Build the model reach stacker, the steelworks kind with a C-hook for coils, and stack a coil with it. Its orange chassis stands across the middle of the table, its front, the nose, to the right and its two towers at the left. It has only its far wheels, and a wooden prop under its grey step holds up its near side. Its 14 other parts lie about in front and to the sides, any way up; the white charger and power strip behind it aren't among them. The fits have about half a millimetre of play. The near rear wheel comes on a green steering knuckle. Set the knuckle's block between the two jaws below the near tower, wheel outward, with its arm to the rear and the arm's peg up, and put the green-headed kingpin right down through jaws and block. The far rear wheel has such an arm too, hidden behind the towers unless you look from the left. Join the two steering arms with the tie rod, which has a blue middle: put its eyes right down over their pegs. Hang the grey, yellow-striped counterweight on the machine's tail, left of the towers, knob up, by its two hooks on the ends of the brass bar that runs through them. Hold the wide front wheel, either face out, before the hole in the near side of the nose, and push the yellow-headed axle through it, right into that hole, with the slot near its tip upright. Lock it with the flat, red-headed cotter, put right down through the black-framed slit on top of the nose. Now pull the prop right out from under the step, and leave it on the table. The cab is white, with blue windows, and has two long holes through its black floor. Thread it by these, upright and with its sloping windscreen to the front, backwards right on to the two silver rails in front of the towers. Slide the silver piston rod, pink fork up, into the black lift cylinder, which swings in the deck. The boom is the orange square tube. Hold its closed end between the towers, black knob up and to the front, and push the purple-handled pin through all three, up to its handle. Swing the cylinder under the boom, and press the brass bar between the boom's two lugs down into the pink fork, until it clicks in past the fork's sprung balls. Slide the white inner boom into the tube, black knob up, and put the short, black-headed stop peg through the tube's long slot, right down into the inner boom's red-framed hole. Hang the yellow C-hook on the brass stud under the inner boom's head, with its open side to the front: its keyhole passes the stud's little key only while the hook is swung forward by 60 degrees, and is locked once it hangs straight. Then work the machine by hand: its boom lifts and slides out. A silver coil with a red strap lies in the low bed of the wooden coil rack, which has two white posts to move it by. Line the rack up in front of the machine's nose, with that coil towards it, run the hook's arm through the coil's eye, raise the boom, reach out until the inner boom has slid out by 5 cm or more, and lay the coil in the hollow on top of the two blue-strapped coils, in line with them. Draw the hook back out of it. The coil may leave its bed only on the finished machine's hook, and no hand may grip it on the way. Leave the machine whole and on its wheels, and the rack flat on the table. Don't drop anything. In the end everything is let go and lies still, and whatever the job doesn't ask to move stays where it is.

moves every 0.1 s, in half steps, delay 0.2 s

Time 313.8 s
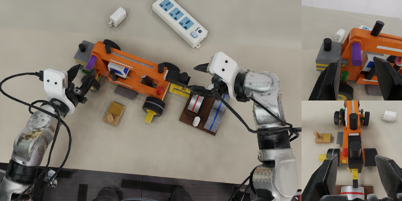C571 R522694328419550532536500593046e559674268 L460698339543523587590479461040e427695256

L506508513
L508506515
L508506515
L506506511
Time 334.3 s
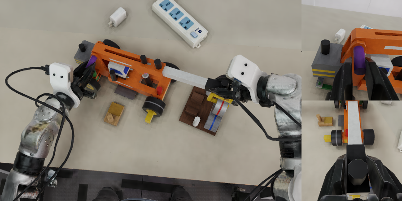C571 R535690321428562530538500592023e565665262 L462700343543524587590479462014e429696259

R502512502
R502508502501502504490
R504508499
R502506500
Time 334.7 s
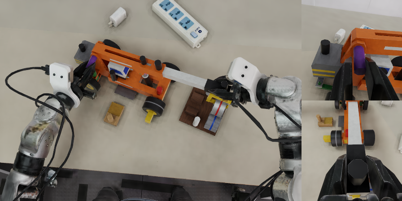C571 R534691322426561530538499593023e565667262 L462700343543524587590479462013e429696259

R502504500
R504504499
R502504500
hold
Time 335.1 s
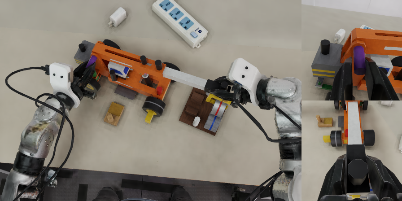C571 R535692322426560531538500592023e566667262 L462700343543524587590479462013e429696259

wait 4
R500500500
R498500500
hold
R498500500
R498498500
R498494500497500496490
R496490501
